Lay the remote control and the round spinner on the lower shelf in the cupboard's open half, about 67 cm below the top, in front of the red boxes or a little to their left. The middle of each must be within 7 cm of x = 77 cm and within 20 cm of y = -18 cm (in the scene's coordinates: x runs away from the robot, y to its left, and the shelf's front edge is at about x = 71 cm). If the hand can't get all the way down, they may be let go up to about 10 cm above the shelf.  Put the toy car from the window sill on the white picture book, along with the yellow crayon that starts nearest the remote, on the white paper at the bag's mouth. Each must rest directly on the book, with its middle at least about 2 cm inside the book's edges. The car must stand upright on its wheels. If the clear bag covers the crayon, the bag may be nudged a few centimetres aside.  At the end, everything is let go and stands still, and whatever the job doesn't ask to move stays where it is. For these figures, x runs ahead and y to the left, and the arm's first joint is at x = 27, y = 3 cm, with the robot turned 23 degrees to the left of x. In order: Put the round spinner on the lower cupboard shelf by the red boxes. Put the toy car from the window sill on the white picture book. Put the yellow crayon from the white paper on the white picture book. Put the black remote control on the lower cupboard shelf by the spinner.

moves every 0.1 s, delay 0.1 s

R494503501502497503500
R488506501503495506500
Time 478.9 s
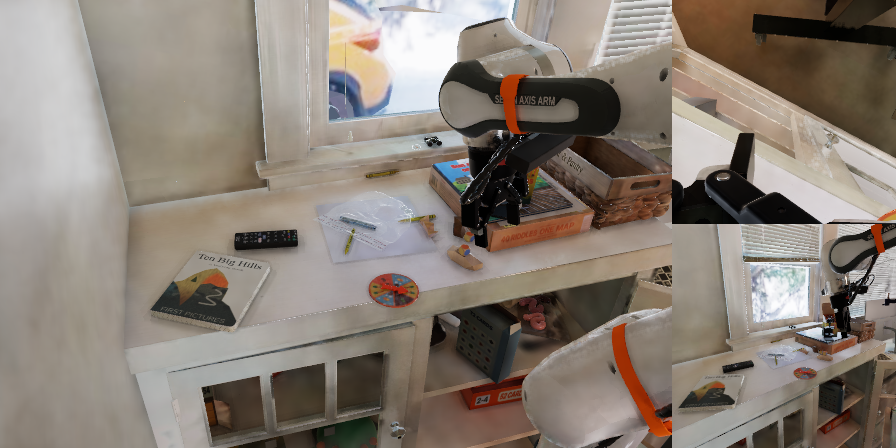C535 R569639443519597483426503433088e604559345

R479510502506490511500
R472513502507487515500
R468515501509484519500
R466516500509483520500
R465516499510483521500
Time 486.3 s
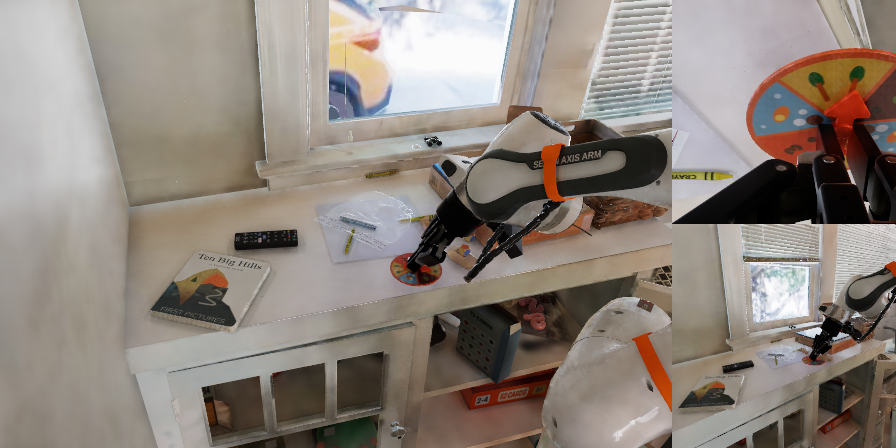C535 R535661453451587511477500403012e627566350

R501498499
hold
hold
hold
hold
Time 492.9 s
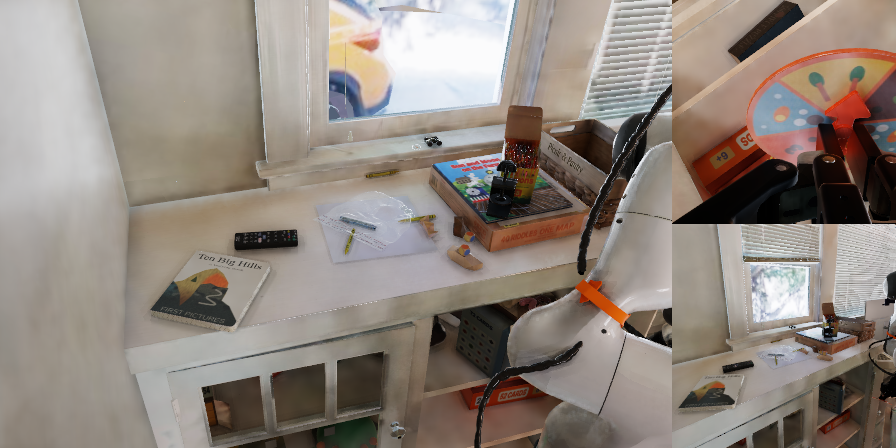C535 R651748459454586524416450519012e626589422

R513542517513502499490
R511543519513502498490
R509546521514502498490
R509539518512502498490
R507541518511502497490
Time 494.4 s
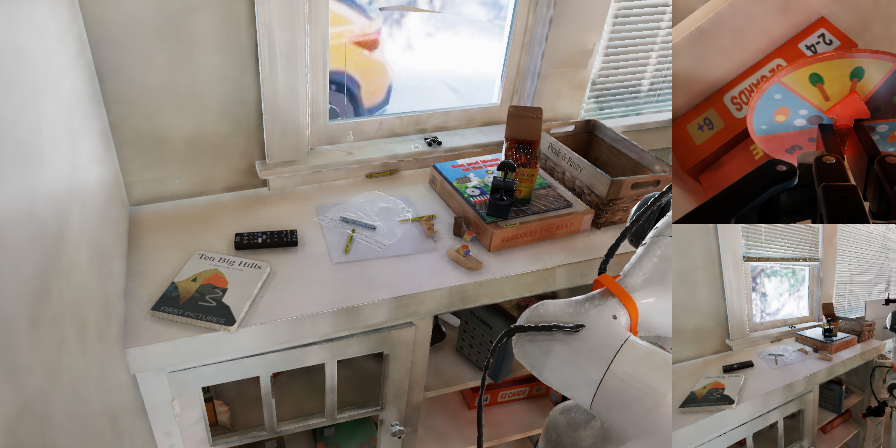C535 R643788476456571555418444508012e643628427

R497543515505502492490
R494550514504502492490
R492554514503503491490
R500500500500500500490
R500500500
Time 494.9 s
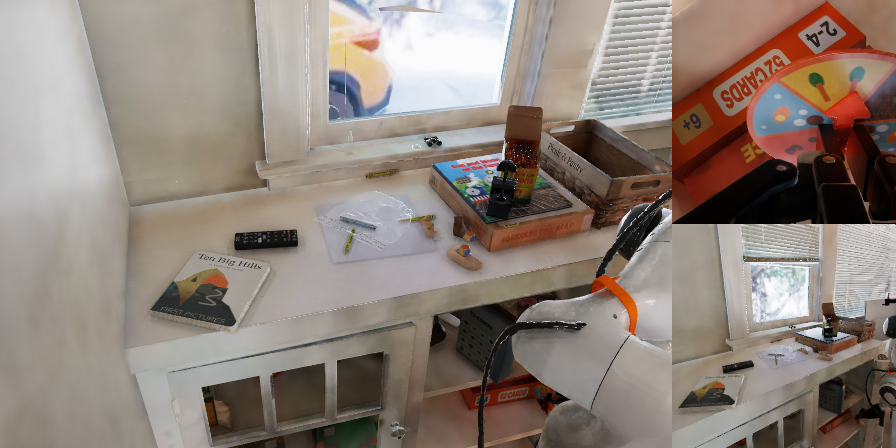C535 R637794482459570559416446507012e641634429

R504494495
R507494496
R506496494
R505497493
R505497494
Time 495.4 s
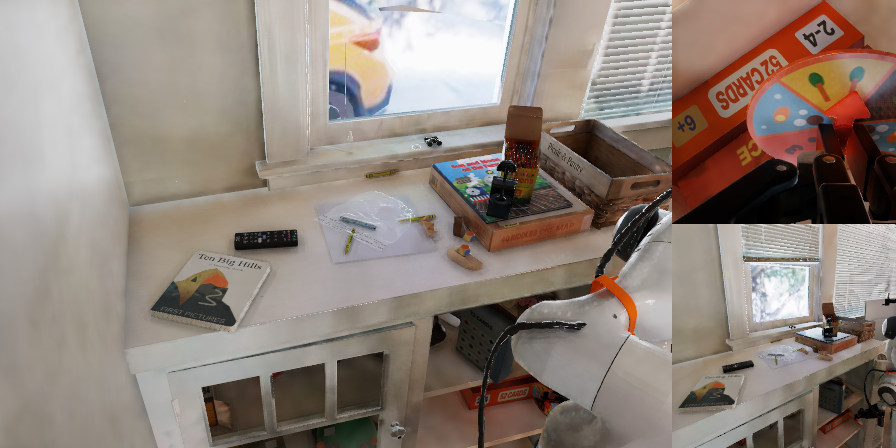C535 R636794483459570559417445507012e641635429

R505497495
R504498497
R502498499
hold
hold
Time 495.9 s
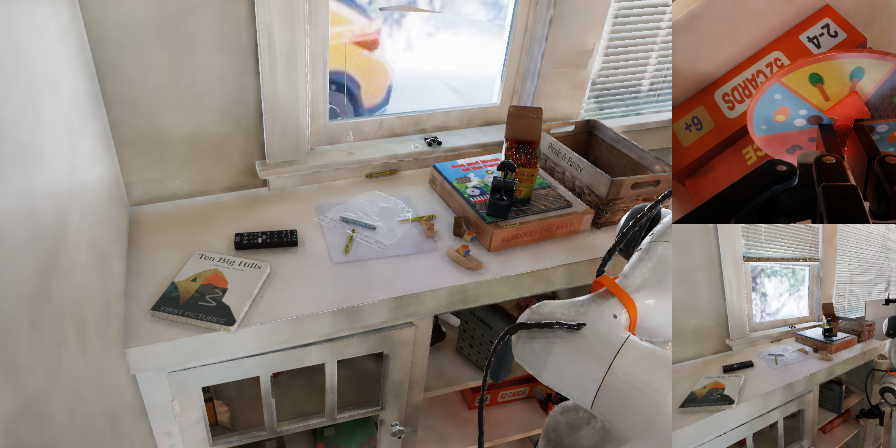C535 R637794482459570559417445507012e641635429

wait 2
R498514505502501498490
R496528509503501495490
R496529509503501495490
R496542513503502493490
R496552515504503491490
R498548514503503492490
R492551516502503492490
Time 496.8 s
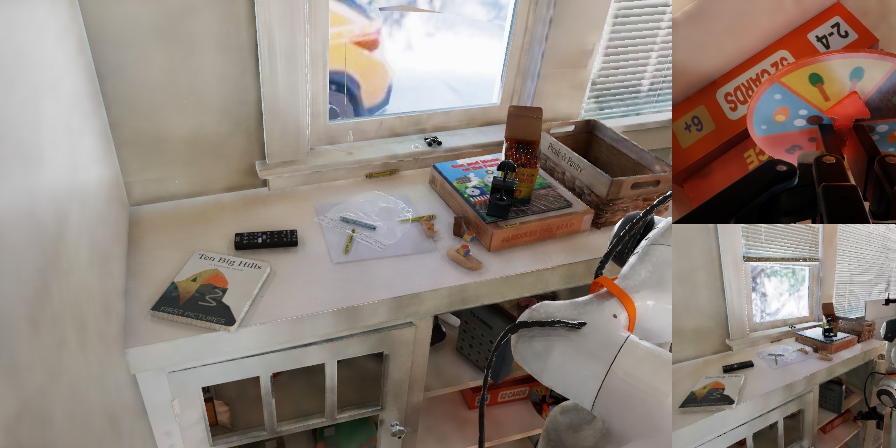C535 R635799484462569562414449506012e640640430

R487551520501504492490
R484552525501504491490
R484547522500503492490
R485544520500502492490
R488540518499502492490
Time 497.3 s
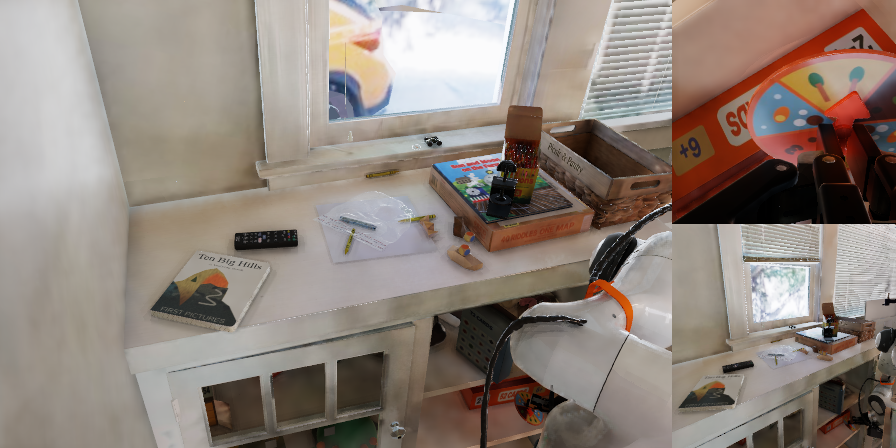C535 R629811491468569565412453507012e635652431

R491535516499503492490e472534507
R492531514499502493490e472530508
R492528512498501493490
R493526509498500494490
R495524507498500494490
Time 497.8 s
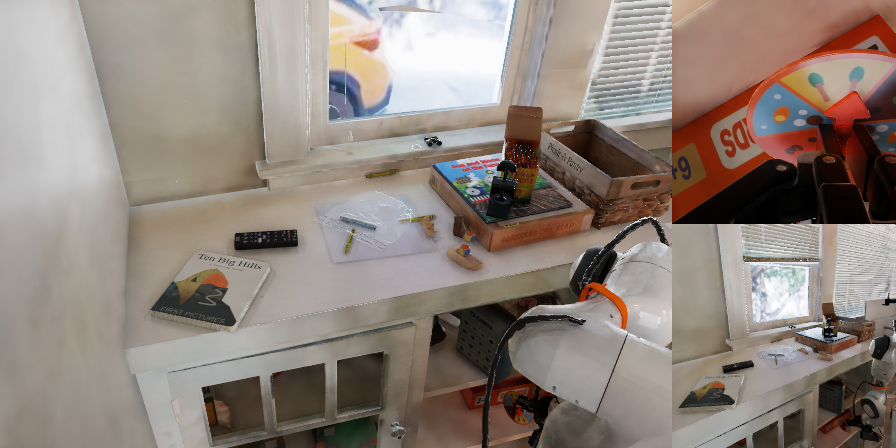C535 R625818496472570566410456508012e629660433

R496522505498501494490
R497522504498501494490
R496521504498501494490e477518505
R495520503498500495490e477517506
R495518501498500495490
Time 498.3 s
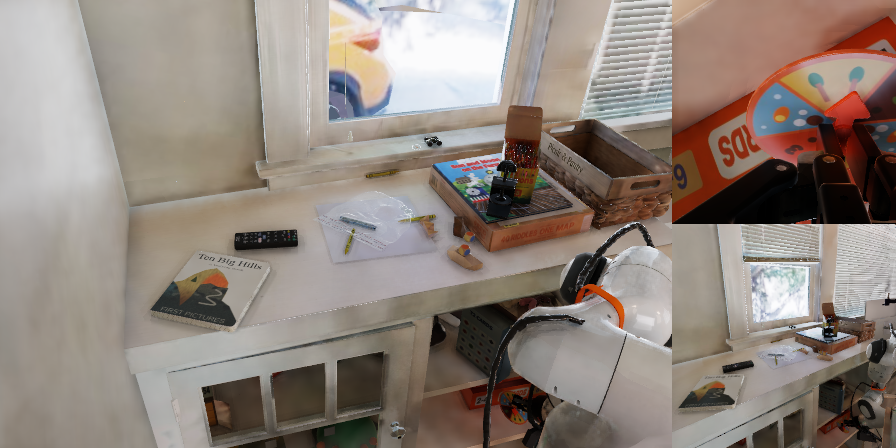C535 R624821498474570567410458509012e626663434

R496515501498500496490
R498513500498500497490
R500512500498500497490
R500512499498500497490
R498511499498500497490
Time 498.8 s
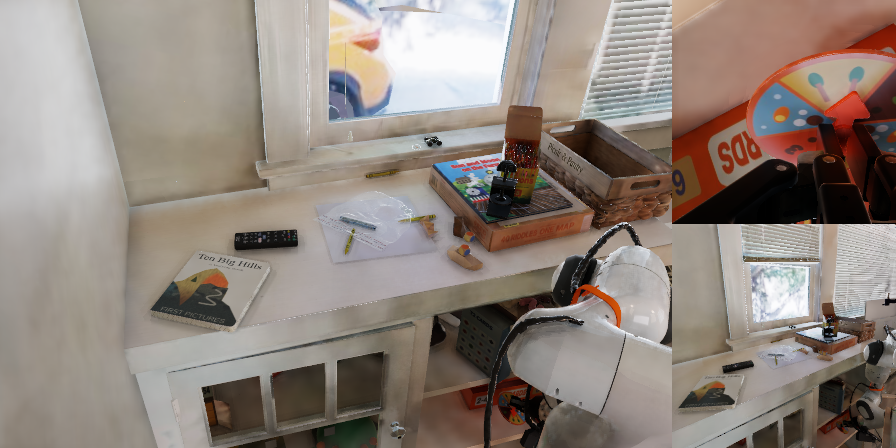C535 R624823499476571566409460509012e623665435

R497509499
R498505500
hold
R503499500
R503498500
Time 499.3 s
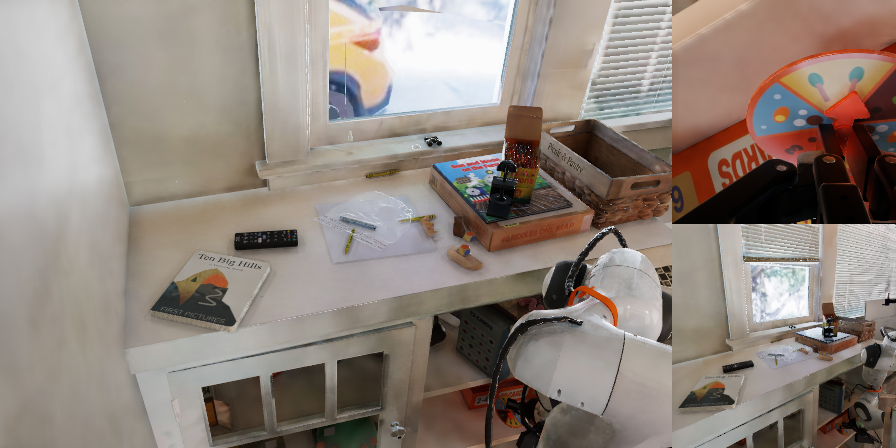C535 R623826499477573565408462509012e621667435

R502498499
R500498499
hold
R500498499
R500498499
R500498499
R499498499
R499498500
R498498500
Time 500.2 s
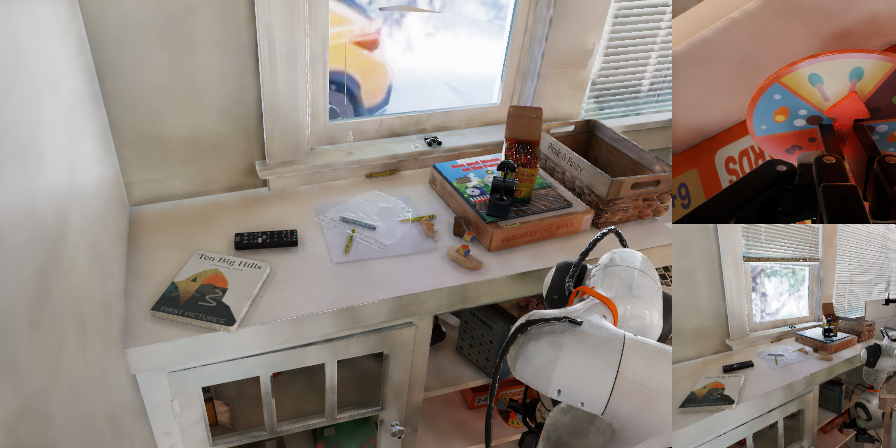C535 R623826498477573565408462510012e621667435

R498498500
R498498500
R499498501
R500498501
R500498501
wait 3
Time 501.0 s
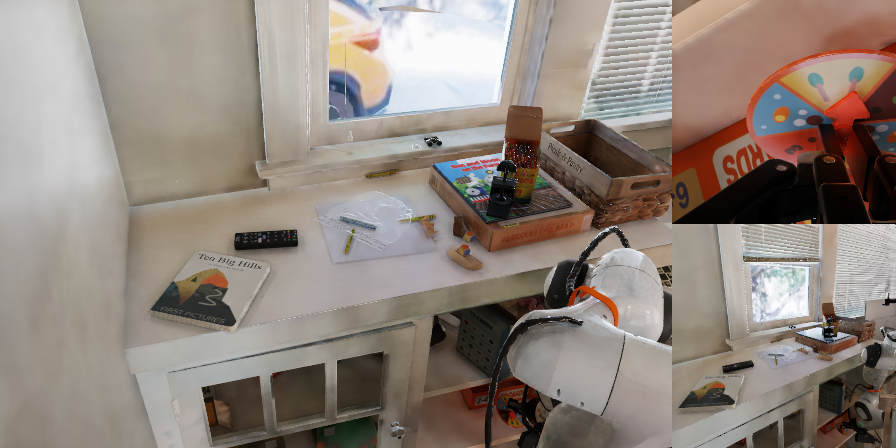C535 R623825499477573565408462510012e621667435

hold
hold
hold
R500500500501500500526
R500500500501500500526
R500500500501500500525
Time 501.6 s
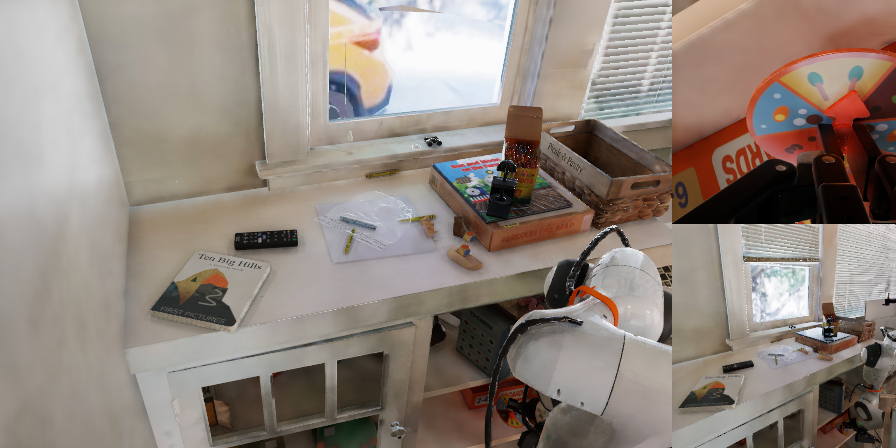C535 R623825499477573565408462510017e621666435

R500500501500500501516
R500500501500501501508
hold
hold
hold
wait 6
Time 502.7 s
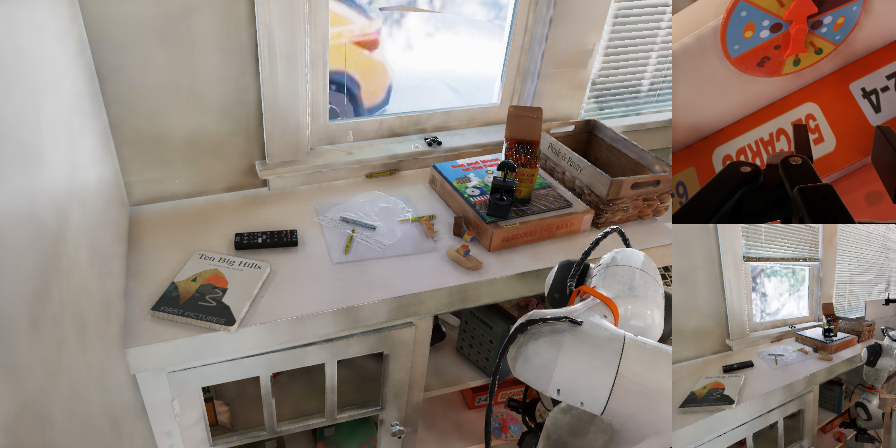C535 R623825499477572565408462510038e621666435

hold
hold
R507492493502499504500
R513485486504499508500
R522468473506498515500
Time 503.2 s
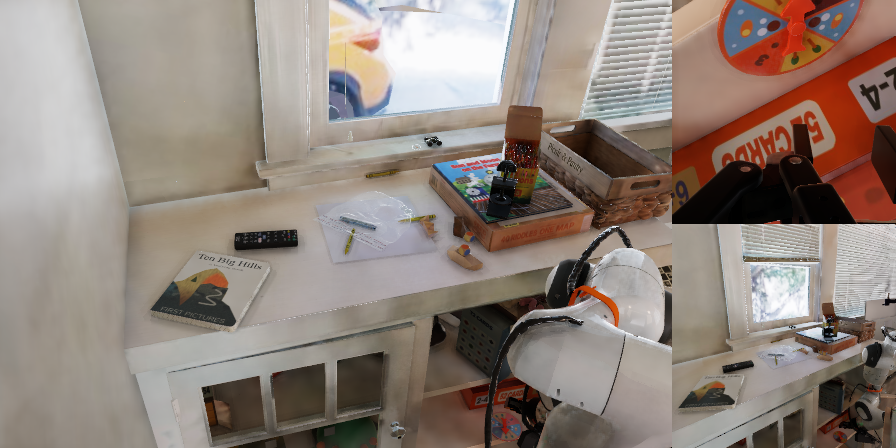C535 R624824499475570567409459510038e624665434

R530454463506498520500
R532439458504497522500
R531429458502496522500
R524423461499494521500
R518419465497492519500
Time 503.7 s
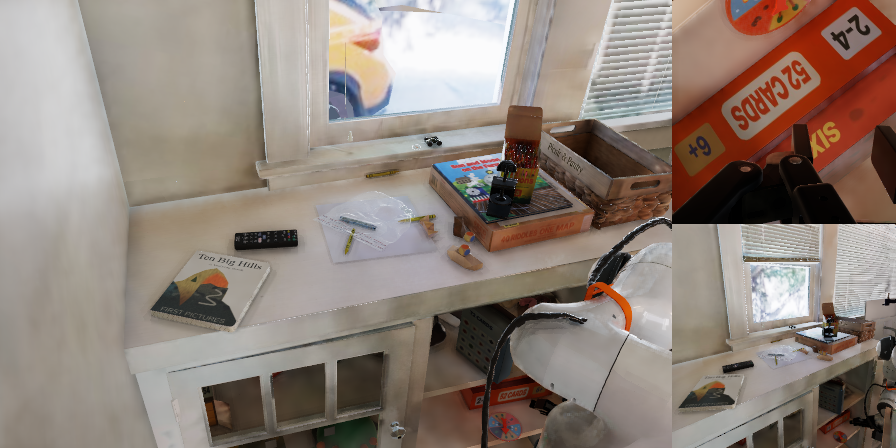C535 R637806486457556571423437503038e638654428

R512417468494490517500
R509414469492489515500
R505412470490489513500
R501411470489489511500
R495411471488489509500
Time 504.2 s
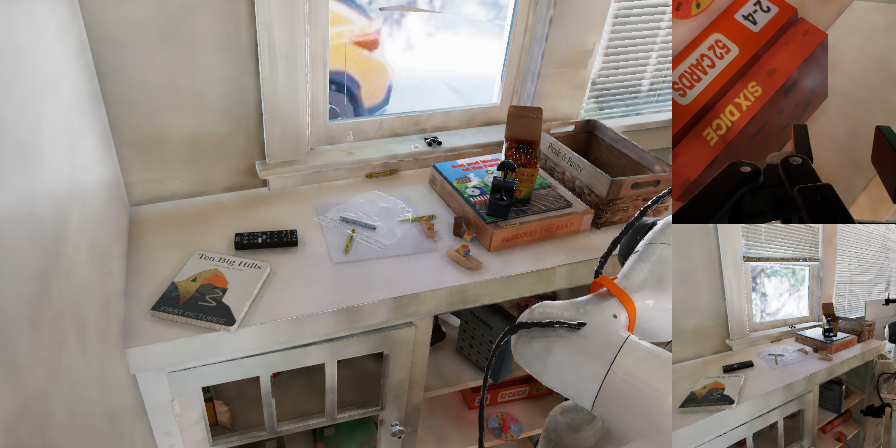C535 R642782477440551561435424500038e643635427

R489412472487488508500
R483413474486488506500
R478415475486488505500
R473416477486488503500
R470417477486488502500
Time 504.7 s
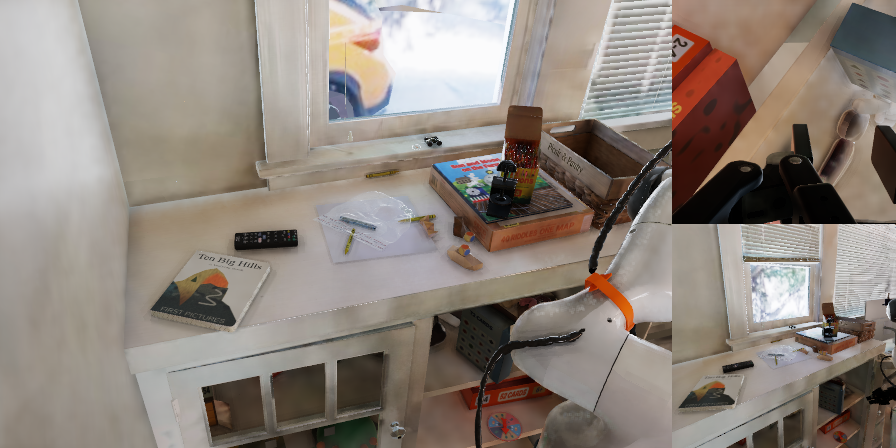C535 R640752469427551545443418502038e638609426

R468419477487489501500
R467419477487489501500
R464421475488490500500
R463422475488490500500
R460424475489491499500
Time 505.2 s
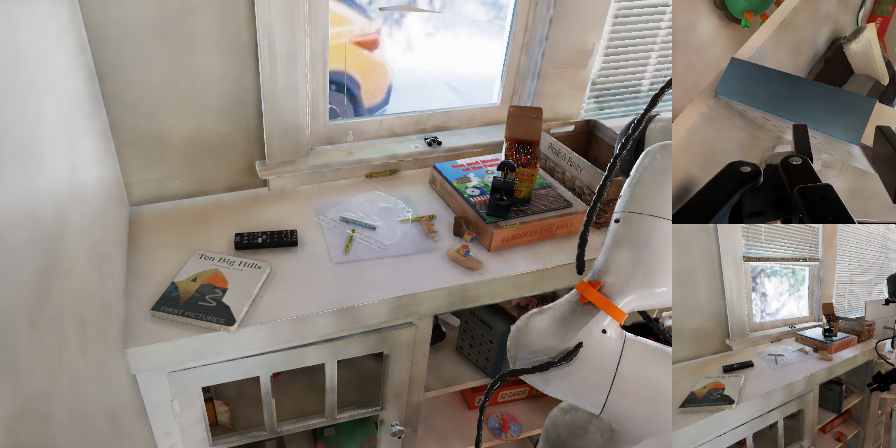C535 R628724461420554526446416507038e624585420

R459425476490491499500
R456426478491490498500
R454427479492490497500
R452429483492490495500
R450430486493490494500
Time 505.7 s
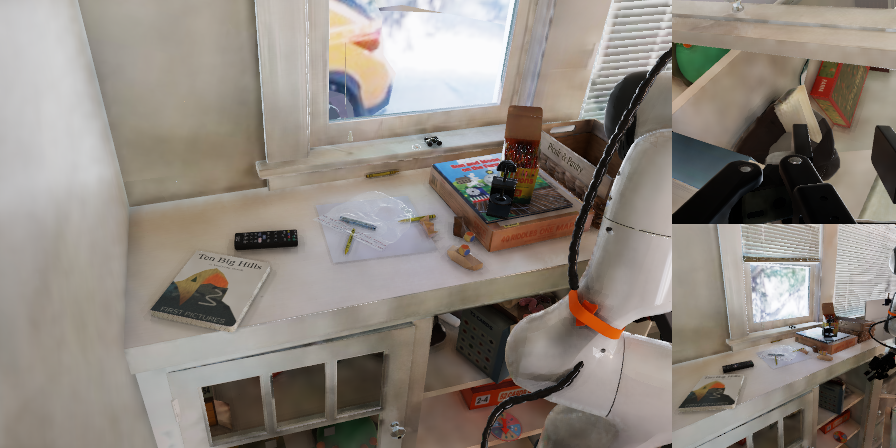C535 R613699454417555509446417510038e609566405

R449430491494491492500
R449431495495491491500
R449431499497492488500
R450432501497492486500
R452433503499494483500
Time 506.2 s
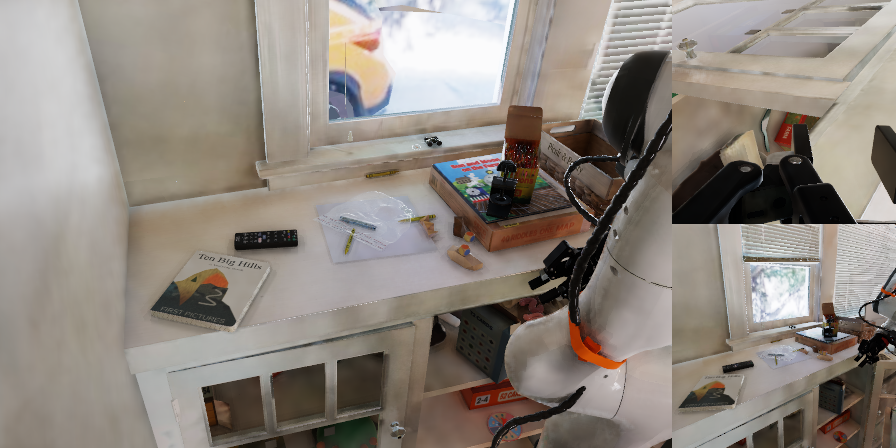C535 R591672452422562493437422508038e595555377

R453433504500495481500
R455433506501497478500
R457434508502499476500
R459434513504501473500e485511439
R461434519506502472500e489511452
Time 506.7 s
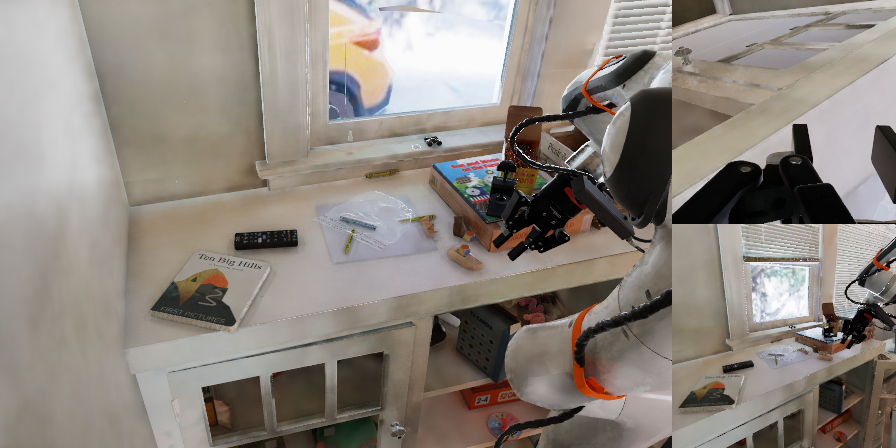C535 R574651454437577488422437505038e586555355

R463436531508503471500
R464438541510503472500
R471450548509501476500
R476461552508500481500
R481470554507499485500
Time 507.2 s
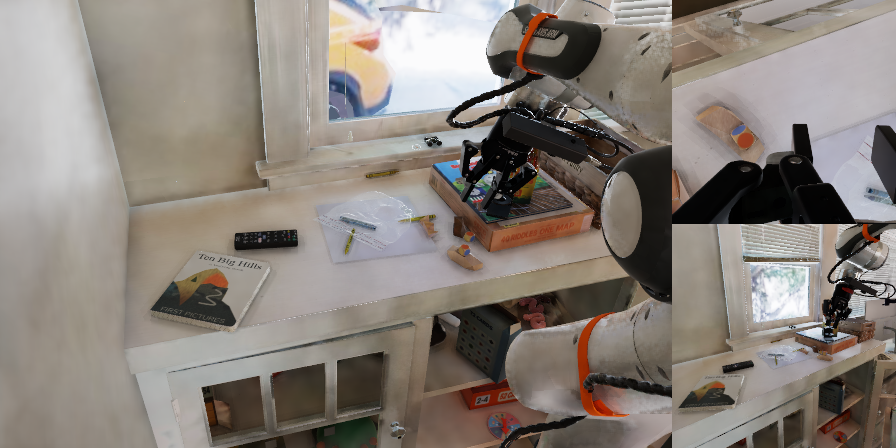C535 R560630461466594496406466502038e582557344

R487480547505500489500
R487484551504499491521
R486485555505498492521
R484484560506497492518
R486486553505498494510
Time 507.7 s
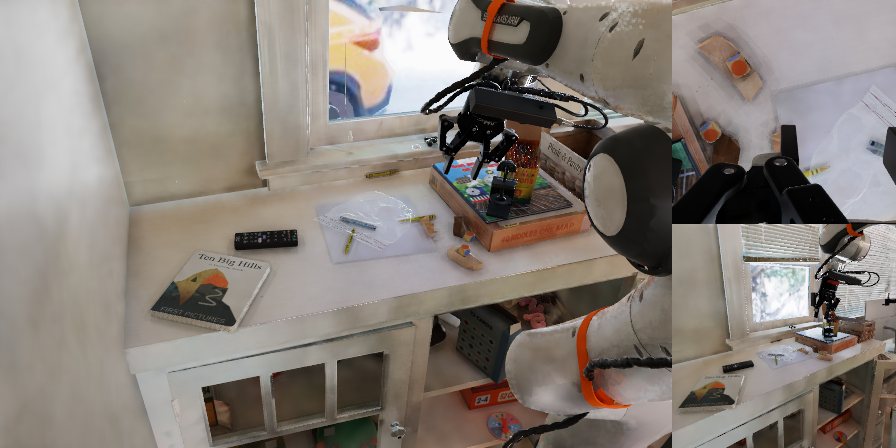C535 R555623476480598503402480498058e580555354

R487488555505498495500
R489490558505498495500
R489491563506497495500
R490493554505498496500
R491495556505498497500
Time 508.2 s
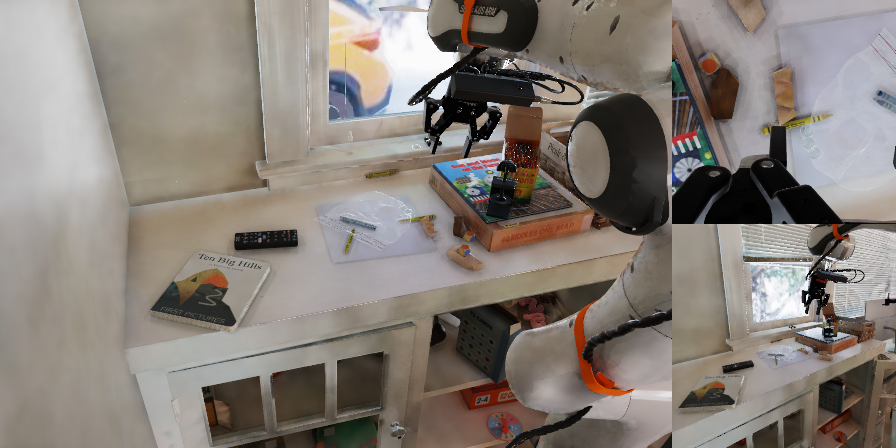C535 R552622489485599506401485495059e580554365

R493497559506498497500
R495497563507497497500
R494497555506498498500
R496500556506498498500
R497501558506497498500
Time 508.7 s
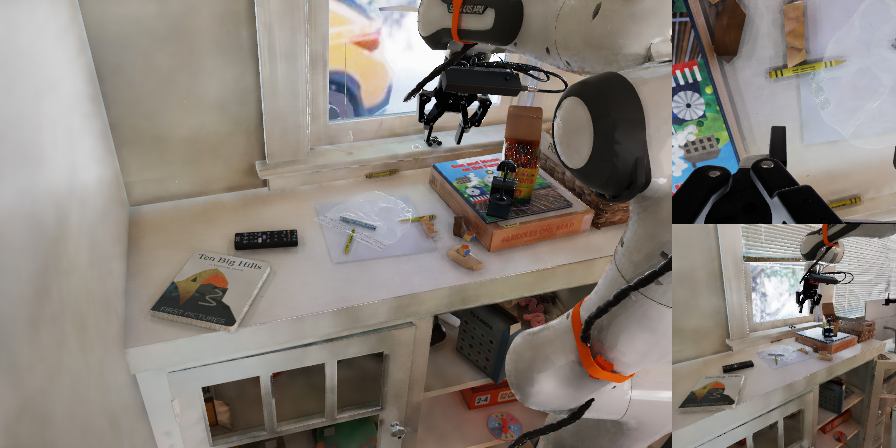C535 R552623506488599511401489492059e581555379

R498502562507497498500
R497501554506497498500
R498503555507497499500
R500505556507497498500
R502506560508496498500
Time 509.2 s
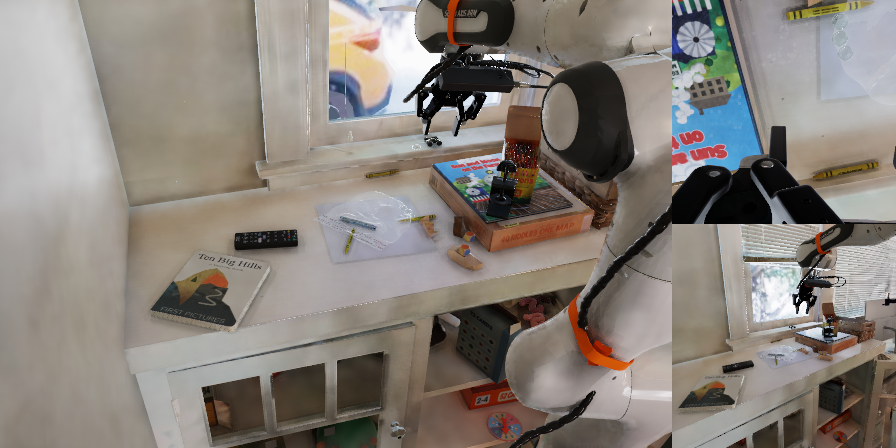C535 R554626521490598516401491490059e582557391

R501504552507496499500
R502506554507496499500
R504507556507496499500
R506508560508495498500
R504507552507495498500
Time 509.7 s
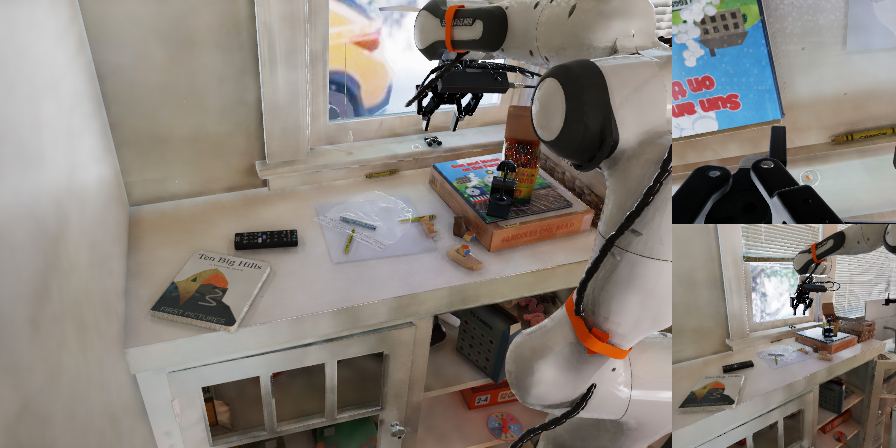C535 R556630534491597521401493488059e583560400

R505509553507495498500
R506510555508495498500
R507510557509495498500
R505509551508496498500
R504508547507496498500
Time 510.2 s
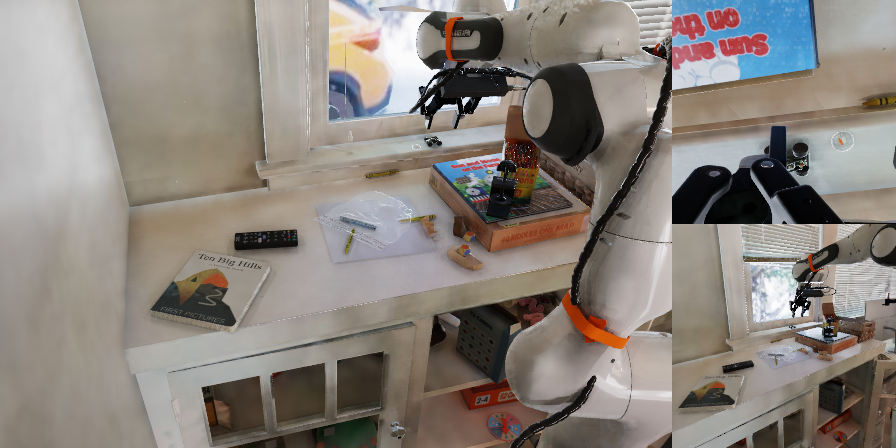C535 R560636548492596527401495486059e584566411

R503506543507496498500
R502504540507496498500
R501503537506496498500
R500502533506496498500
R498501530506496498500
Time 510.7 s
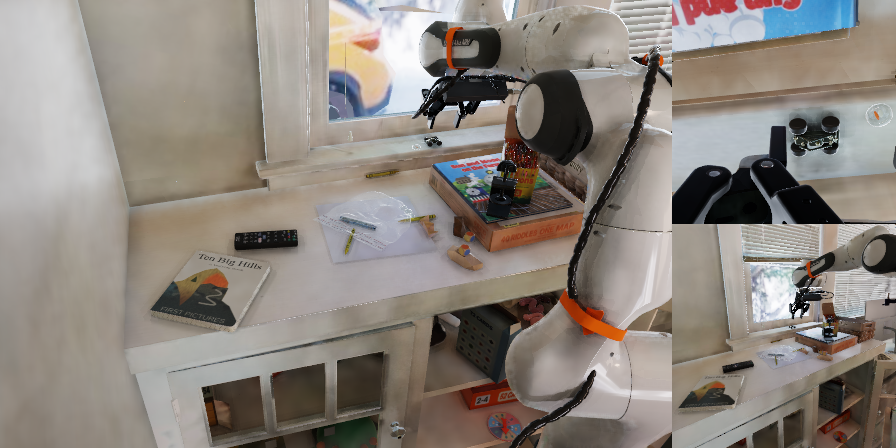C535 R563640557492595530401497485059e585570418

R498500527506496498500
R498500525505497498500
R498500524505497498500
R498500524505497498500
R497499522505497498500
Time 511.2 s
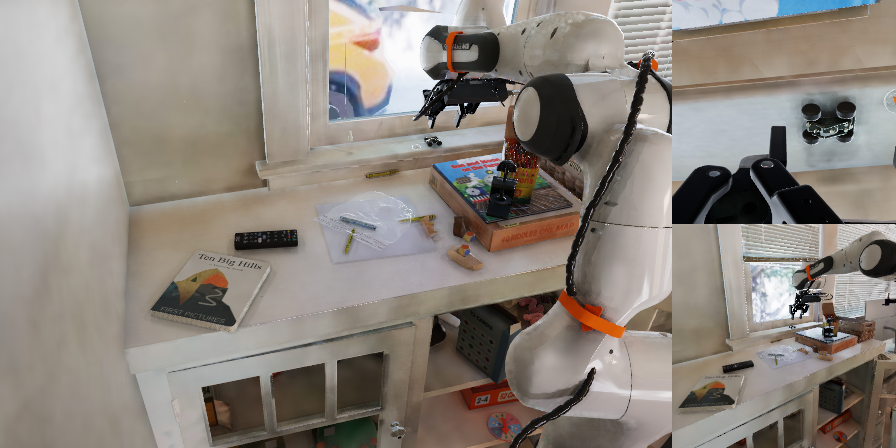C535 R564641562492594532401497485059e586573421

R496498520504496498500
R495497517504496498500
R495496516504497498500
R495496514504497498500
R495496514504497498500
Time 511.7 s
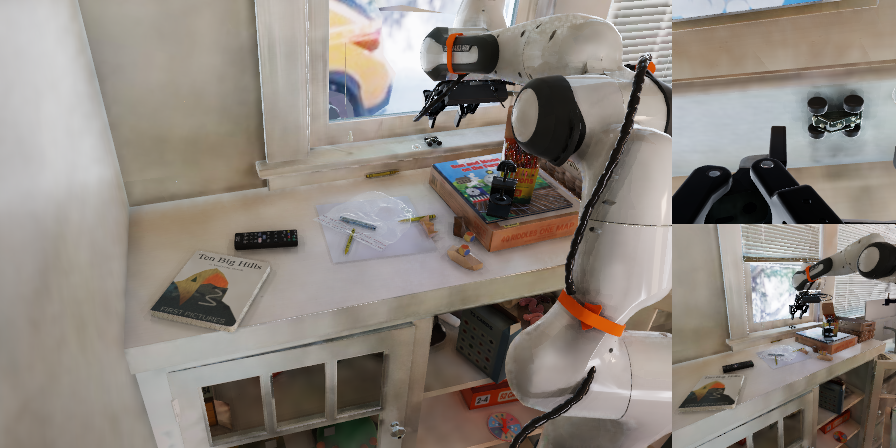C535 R564642563492594533401497484059e586574422

R495497512503497499500
R497499509
R499500505
R501500503
hold
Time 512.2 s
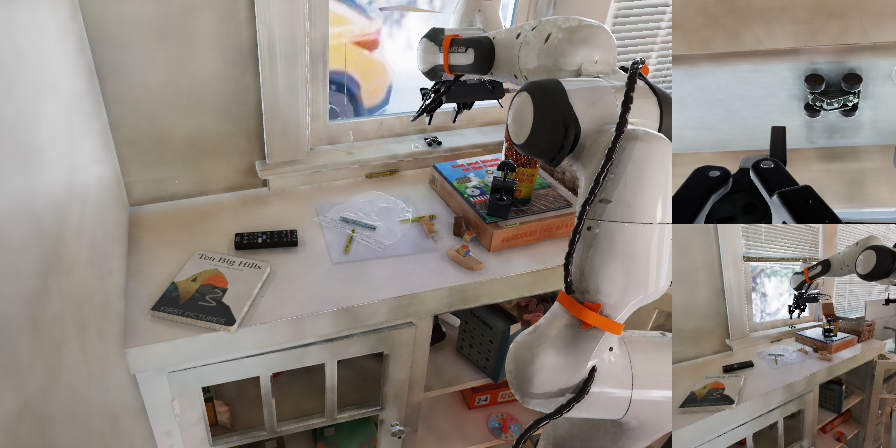C535 R563641567492593536402499481059e585575424

hold
R500499498
R500500498
R500500497
R500500497
R500500497
R500500497
R500500497
R496513503498498499493
R492527509496496499493
R492530511495496499495
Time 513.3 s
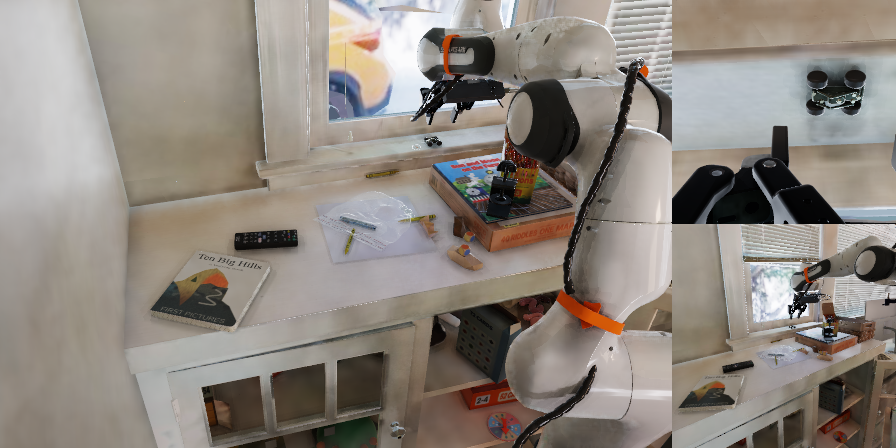C535 R563642567492593536402499481054e585576425

R493538513495496499500
R495540514496497499500
R497533511497498499500
R499524509
R499511508
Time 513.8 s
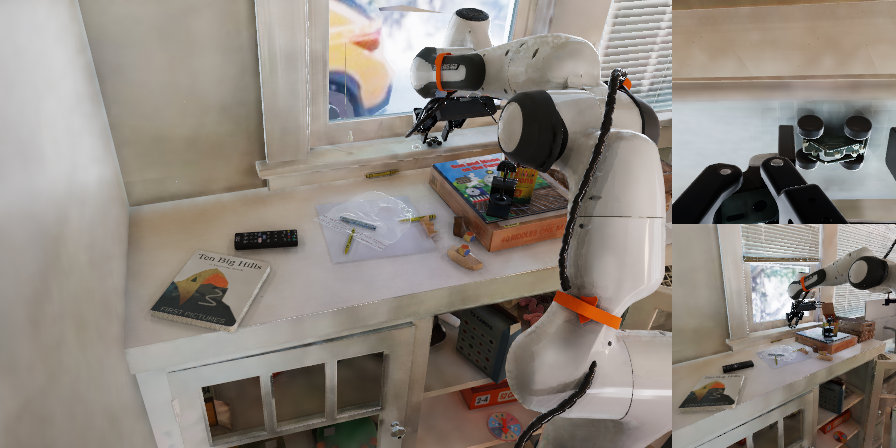C535 R560656569492595530403499477052e584582430

R500502507
R500499506
R500500505
R501501505
R501501505
R500501505
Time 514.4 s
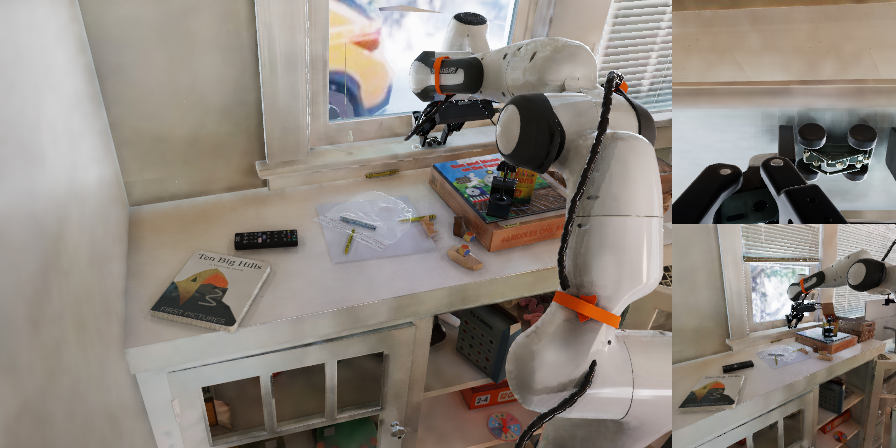C535 R560657570492595530403499477052e584584432

R500501504
R500501502500500500460
R500500501500500500460
R500500500500500500460
R501501498500500500461
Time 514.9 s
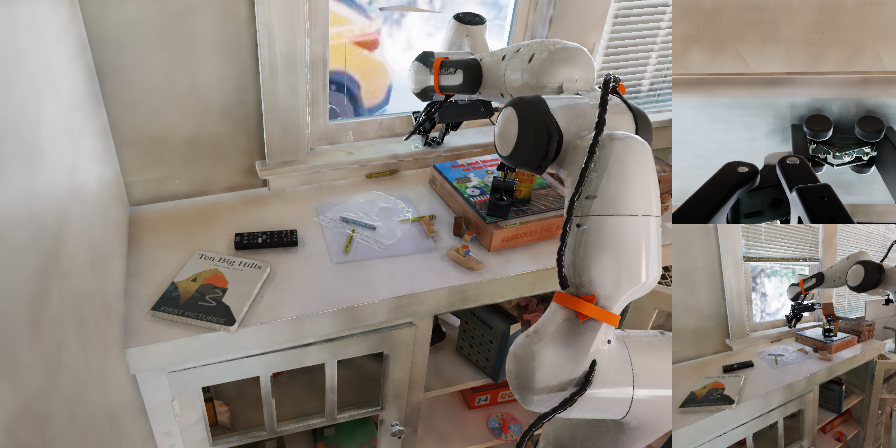C535 R560657572492595531403499476039e584585432

R500501498500500500462
R500501498500500500462
R500501498
R500501498
R500501498
R500501498
R500484498
R501466498
R490452481
R480443462
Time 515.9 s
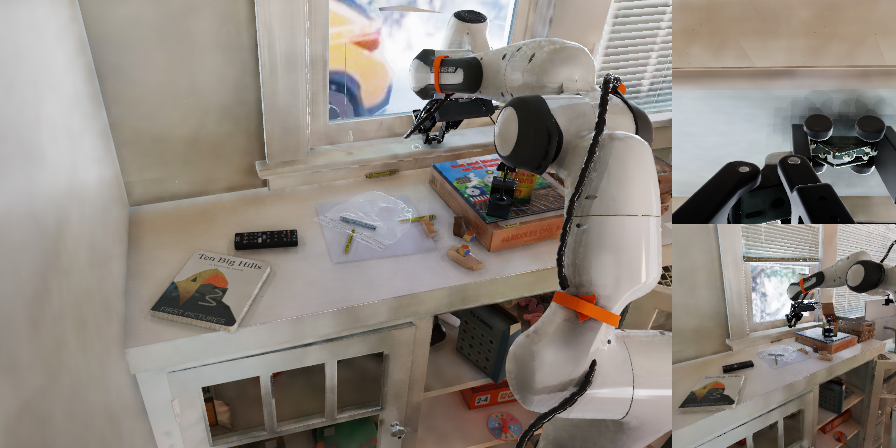C535 R560654572492594532403500476039e584584432

R480455462
R485471467
R493487476497502501490
R499497484497503502490
R500500489497503502490
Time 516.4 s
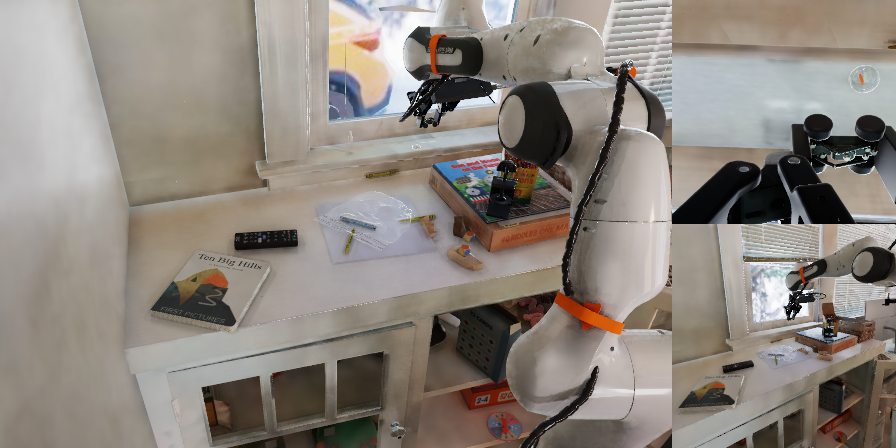C535 R555642565493594533404502474039e582577425

R500499490497503502490
R499496492498502502490
R499494494
R498495496
R498497497
